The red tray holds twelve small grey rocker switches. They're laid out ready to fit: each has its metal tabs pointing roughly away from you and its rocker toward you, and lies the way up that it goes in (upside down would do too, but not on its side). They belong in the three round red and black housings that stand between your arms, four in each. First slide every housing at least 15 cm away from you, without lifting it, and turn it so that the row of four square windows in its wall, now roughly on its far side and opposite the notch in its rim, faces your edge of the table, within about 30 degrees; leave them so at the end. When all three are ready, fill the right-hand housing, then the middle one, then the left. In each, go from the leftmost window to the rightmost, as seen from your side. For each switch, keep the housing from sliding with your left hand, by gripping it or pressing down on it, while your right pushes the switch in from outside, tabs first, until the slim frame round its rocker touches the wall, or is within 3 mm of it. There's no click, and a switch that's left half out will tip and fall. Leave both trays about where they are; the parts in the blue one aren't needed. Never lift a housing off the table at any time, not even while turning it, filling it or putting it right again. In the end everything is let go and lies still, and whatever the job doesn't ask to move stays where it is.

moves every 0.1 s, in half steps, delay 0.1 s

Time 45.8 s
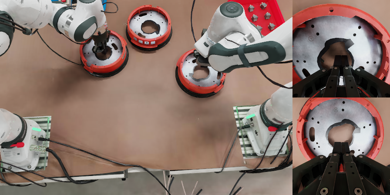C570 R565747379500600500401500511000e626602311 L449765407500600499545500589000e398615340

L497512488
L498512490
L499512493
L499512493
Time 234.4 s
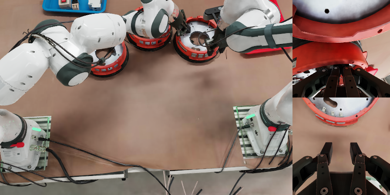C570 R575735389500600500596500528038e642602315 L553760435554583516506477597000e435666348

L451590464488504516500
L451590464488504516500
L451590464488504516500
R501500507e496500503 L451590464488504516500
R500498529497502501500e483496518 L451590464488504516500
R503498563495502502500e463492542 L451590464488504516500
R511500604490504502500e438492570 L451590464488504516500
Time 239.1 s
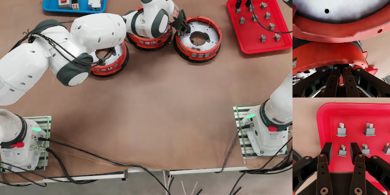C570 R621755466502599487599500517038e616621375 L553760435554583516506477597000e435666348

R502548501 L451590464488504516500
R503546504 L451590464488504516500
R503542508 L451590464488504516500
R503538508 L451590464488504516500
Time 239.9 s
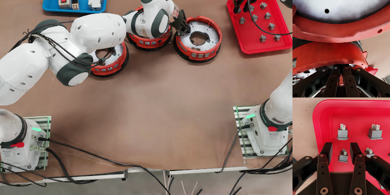C570 R621763465501599487599501517038e615624377 L553760435554583516506477597000e435666348

R504530511 L451590464488504516500
R502526510 L451590464488504516500
R502522510 L451590464488504516500
R502518510 L451590464488504516500
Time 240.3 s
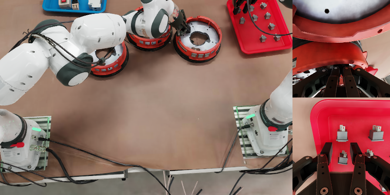C570 R621764465501599487599501516038e615624378 L553760435554583516506477597000e435666348

R501516512 L451590464488504516500
R501514512 L451590464488504516500
R501514512 L451590464488504516500
R501510512 L451590464488504516500
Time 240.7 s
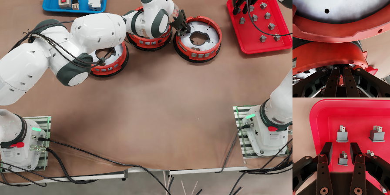C570 R621765465501599487599501517038e614625378 L553760435554583516506477597000e435666348

R502506510 L451590464488504516500
R501502507 L451590464488504516500
L451590464488504516500
R500496500 L451590464488504516500
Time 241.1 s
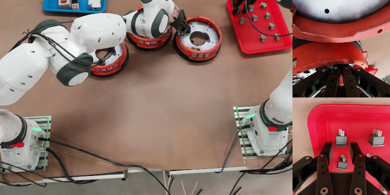C570 R621767467502599487599500517038e614627380 L553760435554583516506477597000e435666348

R500496496 L451590464488504516500
R500496496 L451590464488504516500
R501496494 L451590464488504516500
R501496494 L451590464488504516500
R501496494 L451590464488504516500
R501496494 L451590464488504516500
R501496494 L451590464488504516500
R500496496 L451590464488504516500
R500496496 L451590464488504516500
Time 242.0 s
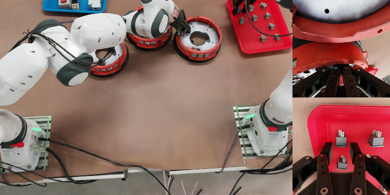C570 R621767467502599487599500517038e614627380 L553760435554583516506477597000e435666348

R499496497 L451590464488504516500
R499496497 L451590464488504516500
R499496497 L451590464488504516500
R499496497 L451590464488504516500
R499496497 L451590464488504516500
R500498500500500500463 L451590464488504516500
R500502500500500500463 L451590464488504516500
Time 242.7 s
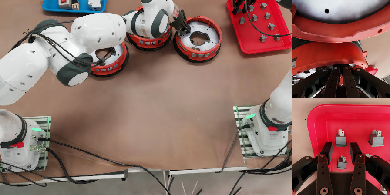C570 R621766467502599487599500517037e614627380 L553760435554583516506477597000e435666348

R500502500500500500464 L451590464488504516500
R500504500500500500476 L451590464488504516500
R500504500500500500476 L451590464488504516500
R500504500500500500476 L451590464488504516500
L451590464488504516500
L451590464488504516500
L451590464488504516500
L451590464488504516500
L451590464488504516500
L451590464488504516500
L451590464488504516500
L451590464488504516500
L451590464488504516500
L451590464488504516500
L451590464488504516500
L451590464488504516500
L451590464488504516500
L451590464488504516500
L451590464488504516500
L451590464488504516500
L451590464488504516500
R502488501 L451590464488504516500
R502472501 L451590464488504516500
R502450501 L451590464488504516500
R502428501 L451590464488504516500
R499402497 L451590464488504516500
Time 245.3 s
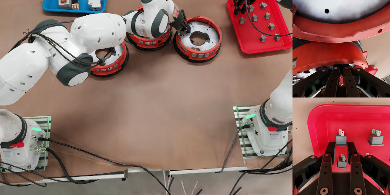C570 R621765467501599487599501516024e614625378 L553760435554583516506477597000e435666348

R498384495 L451590464488504516500
R493382477502496496490 L451590464488504516500
R490390460503492495490 L451590464488504516500
R483418432503488495490 L451590464488504516500
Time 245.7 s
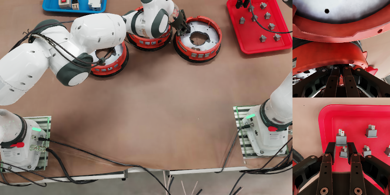C570 R619752467499599488598503518024e616620373 L553760435554583516506477597000e435666348

R477444408503488495490 L451590464488504516500
R476462396503488495490 L451590464488504516500
R474470395505486494490 L451590464488504516500
R473474397510486493490 L451590464488504516500
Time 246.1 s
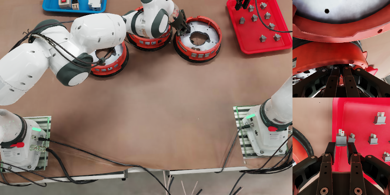C570 R614747455500599487597503525024e618613363 L553760435554583516506477597000e435666348

R473474401511486496490 L451590464488504516500
R471472402511486496490 L451590464488504516500
R471472402510486498490 L451590464488504516500
R471470407510486498490 L451590464488504516500
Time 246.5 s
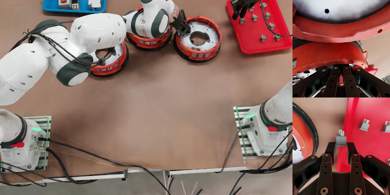C570 R609747441501599488594503533024e621608353 L553760435554583516506477597000e435666348

R468472408512486499490 L451590464488504516500
R468472408512486497490 L451590464488504516500
R469472410512486499490 L451590464488504516500
R467472410513486500490 L451590464488504516500
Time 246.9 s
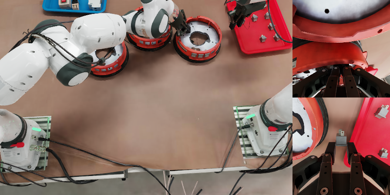C570 R604746427502599490592502540024e626604343 L553760435554583516506477597000e435666348

R466472411513486500490 L451590464488504516500
R467472414513486500490 L451590464488504516500
R466472411513486500490 L451590464488504516500
R466472413515486501490 L451590464488504516500
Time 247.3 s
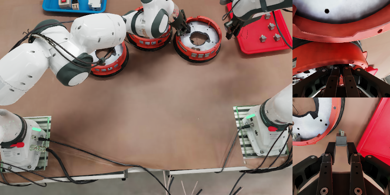C570 R598746414502600492588503547024e631602334 L553760435554583516506477597000e435666348

R468474417514486502490 L451590464488504516500
R468474417514486502490 L451590464488504516500
R468476417514486502490 L451590464488504516500
R468476418515486501490 L451590464488504516500
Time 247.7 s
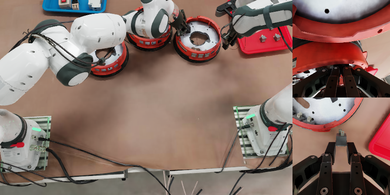C570 R592745400501600493584503554024e636601324 L553760435554583516506477597000e435666348

R470496428515488501490 L451590464488504516500
R474514437515490501490 L451590464488504516500
R485536462513492501490 L451590464488504516500
R492550483511496501490 L451590464488504516500
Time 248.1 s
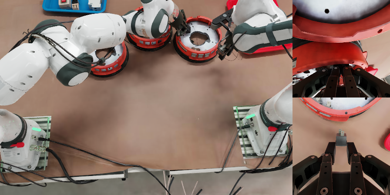C570 R588749388499600496580503559024e639602320 L553760435554583516506477597000e435666348

R496554503509498500490 L451590464488504516500
R496556514508500497490 L451590464488504516500
R496546518506500496490 L451590464488504516500
R490532526504500495490 L451590464488504516500
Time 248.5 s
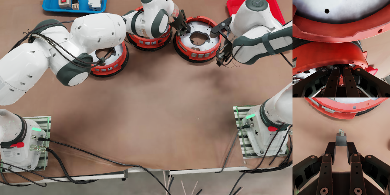C570 R588755387498600498580503560024e636601323 L553760435554583516506477597000e435666348

R485518533504500495490 L451590464488504516500
R479504539 L451590464488504516500
R476496542 L451590464488504516500
R479494535 L451590464488504516500
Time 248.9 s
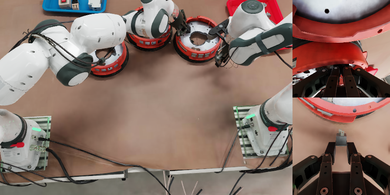C570 R587758390499600498580502560024e632601328 L553760435554583516506477597000e435666348

R482496529 L451590464488504516500
R485496526 L451590464488504516500
R486496524 L451590464488504516500
R486496524 L451590464488504516500
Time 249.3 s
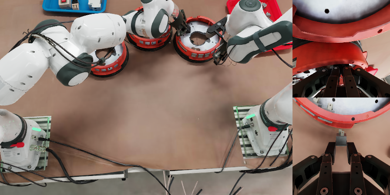C570 R586758392500600499580501560024e630601330 L553760435554583516506477597000e435666348

R484496524 L451590464488504516500
R484496525 L451590464488504516500
R484496525 L451590464488504516500
R484496525 L451590464488504516500
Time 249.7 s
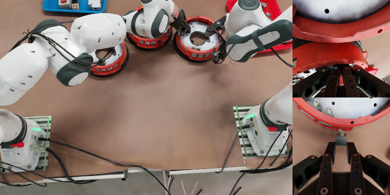C570 R585758393500600499580501560024e630601331 L553760435554583516506477597000e435666348

R485496522 L451590464488504516500
R487496518 L451590464488504516500
R489496515 L451590464488504516500
R490496513 L451590464488504516500
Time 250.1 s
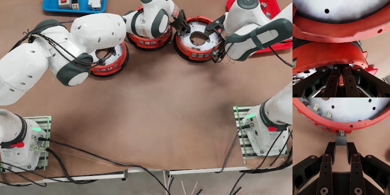C570 R584758394500600499580501560024e629602332 L553760435554583516506477597000e435666348

R492496512 L451590464488504516500
R496498509 L451590464488504516500
R500500504 L451590464488504516500
L451590464488504516500
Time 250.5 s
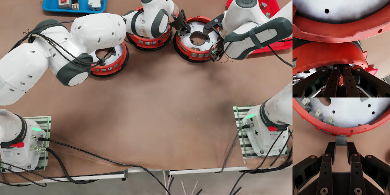C570 R583757396499600500580501559024e628602332 L553760435554583516506477597000e435666348

R504500500 L451590464488504516500
R504498500 L451590464488504516500
L451590464488504516500
L451590464488504516500
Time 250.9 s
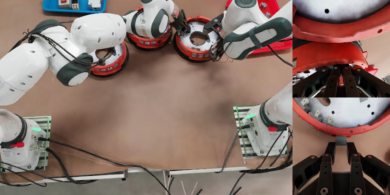C570 R583758396500600500580500560024e628602333 L553760435554583516506477597000e435666348

L451590464488504516500
R500498500 L451590464488504516500
L451590464488504516500
R499498502 L451590464488504516500
R498498504 L451590464488504516500
R498498504 L451590464488504516500
R498498504 L451590464488504516500
R496500503 L451590464488504516500
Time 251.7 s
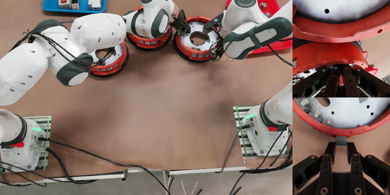C570 R583757396500600500580500560024e628602333 L553760435554583516506477597000e435666348

L451590464488504516500
R496502503 L451590464488504516500
L451590464488504516500
R496502503 L451590464488504516500
R496502503 L451590464488504516500
R496502503 L451590464488504516500
R496504503 L451590464488504516500
R496504503 L451590464488504516500
R496504505 L451590464488504516500
R496504503 L451590464488504516500
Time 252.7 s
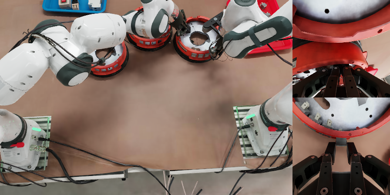C570 R582757397500600500580500560024e628602333 L553760435554583516506477597000e435666348

R497504501 L451590464488504516500
R498502499 L451590464488504516500
R496502498 L451590464488504516500
L451590464488504516500
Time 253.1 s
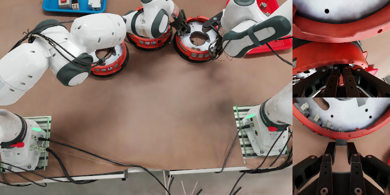C570 R582757398501600500580499560024e627602334 L553760435554583516506477597000e435666348

L451590464488504516500
L451590464488504516500
L451590464488504516500
R497498501 L451590464488504516500
R496498505 L451590464488504516500
R495498506 L451590464488504516500
R495498506 L451590464488504516500
R493498506 L451590464488504516500
R493500506 L451590464488504516500
R494500504 L451590464488504516500
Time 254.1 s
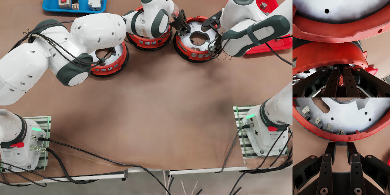C570 R581757399500600501580499560024e627602334 L553760435554583516506477597000e435666348

R494500504 L451590464488504516500
R494500504 L451590464488504516500
R494500504 L451590464488504516500
R496500503 L451590464488504516500
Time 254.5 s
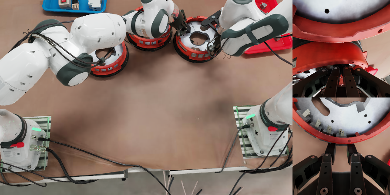C570 R581757400501600501580499560024e626602335 L553760435554583516506477597000e435666348

R496500503 L451590464488504516500
R496498503 L451590464488504516500
R496498503 L451590464488504516500
R496498503 L451590464488504516500
R496498503 L451590464488504516500
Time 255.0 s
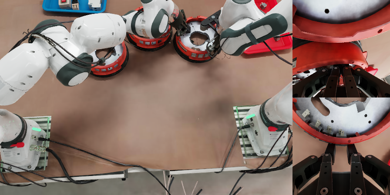C570 R581757400501600500581499559024e626602335 L553760435554583516506477597000e435666348

R496498503 L451590464488504516500
R496498503 L451590464488504516500
R496498503 L451590464488504516500
R496498503 L451590464488504516500
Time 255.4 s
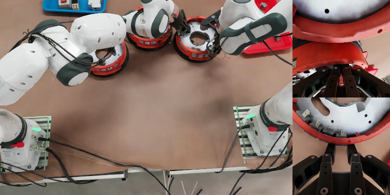C570 R581757400501600500580500559024e625602335 L553760435554583516506477597000e435666348

R496498503 L451590464488504516500
R500500500 L451590464488504516500
L451590464488504516500
L451590464488504516500
L451590464488504516500
R500502500 L451590464488504516500
R500506500 L451590464488504516500
R500506500 L451590464488504516500
R500506500 L451590464488504516500
R500504500502500501514 L451590464488504516500
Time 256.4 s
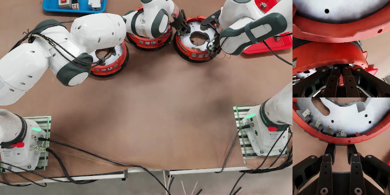C570 R581757400501600500580500560024e625602335 L553760435554583516506477597000e435666348

R500504500502500501507 L451590464488504516500
R500504500502500501518 L451590464488504516500
R501504498500500500512 L451590464488504516500
R501502498500500500509 L451590464488504516500
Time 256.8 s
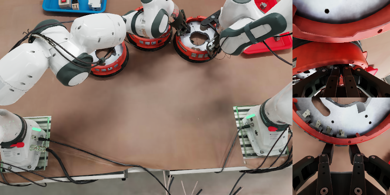C570 R580757400500600500580500560039e625602335 L553760435554583516506477597000e435666348

R504502497 L451590464488504516500
R504502497 L451590464488504516500
R504502497 L451590464488504516500
R504502497 L451590464488504516500
R504500497 L451590464488504516500
R504500497 L451590464488504516500
R504500497 L451590464488504516500
R504500497 L451590464488504516500
R510500489500502500500 L451590464488504516500
R514500480 L451590464488504516500
R518500471500510500500 L451590464488504516500
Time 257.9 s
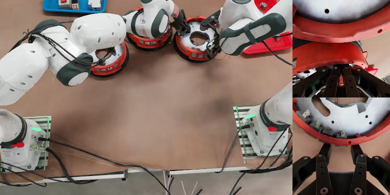C570 R581758399500600500580500560042e625602336 L553760435554583516506477597000e435666348

R519498469502516501500 L451590464488504516500
R516492475502516501500 L451590464488504516500
R513488482502512501500 L451590464488504516500
R510482489504508502500 L451590464488504516500
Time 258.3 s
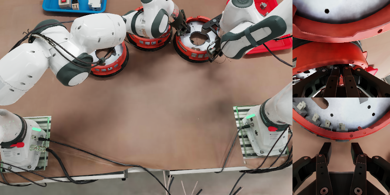C570 R583760396501600498583500556042e625602336 L553760435554583516506477597000e435666348

R506480492504506502500 L451590464488504516500
R505480494504504502500 L451590464488504516500
R505482494504504502460 L451590464488504516500
R506482492504504502460 L451590464488504516500
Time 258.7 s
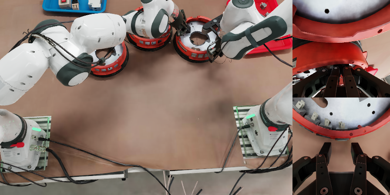C570 R583760396501600499584500555033e626602334 L553760435554583516506477597000e435666348

R505482494504504502460 L451590464488504516500
R504486495502502501475 L451590464488504516500
R504490497502500501489 L451590464488504516500
R504496500 L451590464488504516500
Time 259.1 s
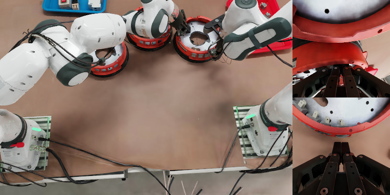C570 R583757395499600500585501553001e628602332 L553760435554583516506477597000e435666348

R504502502 L451590464488504516500
R504504502 L451590464488504516500
R501504503 L451590464488504516500
R501504503 L451590464488504516500
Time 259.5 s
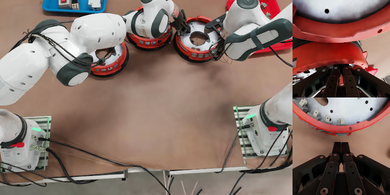C570 R583757395499600501584501554000e629602331 L553760435554583516506477597000e435666348

R501504503 L451590464488504516500
R501504503 L451590464488504516500
R497504507 L451590464488504516500
R494504513 L451590464488504516500
R491504518 L451590464488504516500
R488504521 L451590464488504516500
R488506521 L451590464488504516500
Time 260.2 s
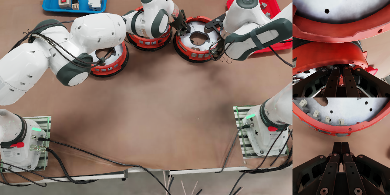C570 R583757396499600501584500554000e629602331 L553760435554583516506477597000e435666348

R488508521 L451590464488504516500
R490510517 L451590464488504516500
R491512515 L451590464488504516500
R492512512 L451590464488504516500
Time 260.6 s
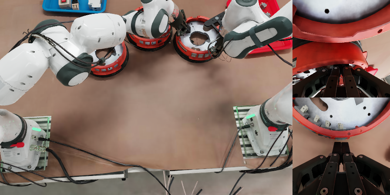C570 R582756397499600501584500554000e628602332 L553760435554583516506477597000e435666348

R491510509 L451590464488504516500
R492510507 L451590464488504516500
R492510507 L451590464488504516500
R493508506 L451590464488504516500
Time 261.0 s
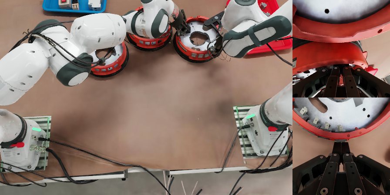C570 R582757398500600501584500554000e627602333 L553760435554583516506477597000e435666348

R494508504 L451590464488504516500
R493504501 L451590464488504516500
R493500501 L451590464488504516500
R493496501 L451590464488504516500
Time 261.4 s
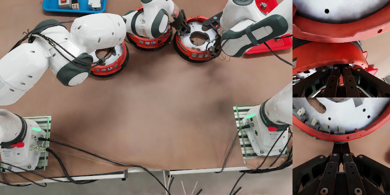C570 R582758398501600500584499554000e626602335 L553760435554583516506477597000e435666348

R493494501 L451590464488504516500
R495494502 L451590464488504516500
R496494503 L451590464488504516500
R496494503 L451590464488504516500
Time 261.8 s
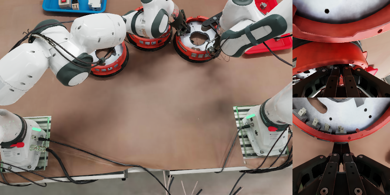C570 R581758398501600499584500554000e625602335 L553760435554583516506477597000e435666348

R503494495 L451590464488504516500
R509492486 L451590464488504516500
R511478481502500501514 L451590464488504516500
R516466475502500501508 L451590464488504516500
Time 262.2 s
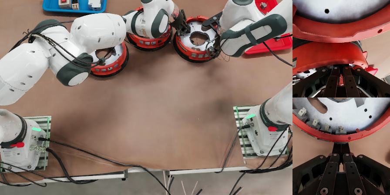C570 R581758398500600499584500554001e626602334 L553760435554583516506477597000e435666348

R518442471502500501524 L451590464488504516500
R520422467502500501512 L451590464488504516500
R523414465502500501529 L451590464488504516500
R526414464503500499516 L451590464488504516500
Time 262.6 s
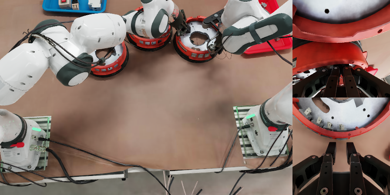C570 R581750397499600499584501554025e632602328 L553760435554583516506477597000e435666348

R527440466503500499513 L451590464488504516500
R527466471 L451590464488504516500
R530490474 L451590464488504516500
R528504478503500495500 L451590464488504516500
